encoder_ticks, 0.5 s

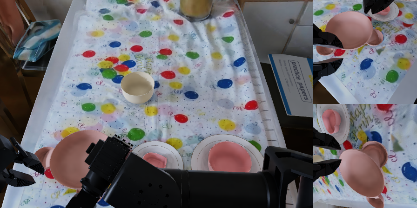R joints -54 -55 86 -144 68 29 85, 359 -98 79, 54 9 -84, 40 85 35, 23. L joints -28 55 -45 -142 -31 19 -82, 312 82 84, 14 -36 -92, -63 69 -37, 23. Camera 16 -203 699, 64 0 -77, 0 -100 0
1439,1417,3022,405,2816,2376,3010,23,1730,2676,1538,428,1700,2261,1112,23

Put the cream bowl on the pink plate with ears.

1337,1444,2936,453,2671,2318,3025,24,1754,2802,1699,335,1863,2260,1116,24
